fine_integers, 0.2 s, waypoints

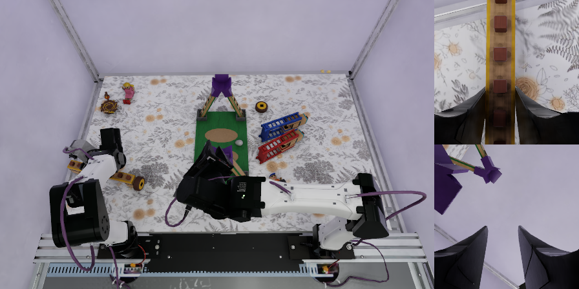R 199 34 296, 88 27 -40, 12 68 72, 36. L 250 445 43, 20 74 -65, 97 -26 0, 31. Camera -169 11 944, 51 1 -86, 1 -100 -1
19870,3440,29600,6238,19737,7686,3633,25019,44454,4257,-19557,-14961,-9014,3124

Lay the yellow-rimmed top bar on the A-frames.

22606,3497,31355,8689,19477,9823,3668,25021,44439,4258,-19552,-14967,-9018,0
